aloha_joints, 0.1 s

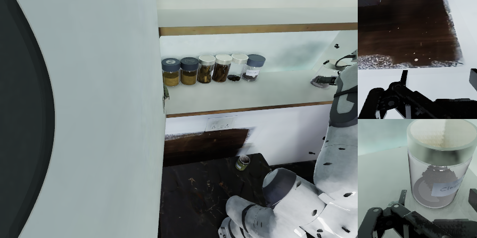R joints -40 -16 -8 -95 37 127 132, 472 -700 742, 85 -19 -50, -22 -98 0, 88. L joints 0 -62 11 -161 6 127 2, 352 364 395, 47 -2 -88, -2 100 -3, 88. Camera -86 32 1091, 69 -3 -72, -4 -100 0
[-0.006, -1.090, 0.198, -2.806, 0.105, 2.219, 0.031, 1.00, -0.703, -0.273, -0.136, -1.665, 0.652, 2.216, 2.302, 1.00]

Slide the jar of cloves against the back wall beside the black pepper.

[-0.006, -1.090, 0.198, -2.806, 0.105, 2.219, 0.031, 1.00, -0.697, -0.227, -0.127, -1.628, 0.648, 2.226, 2.313, 1.00]
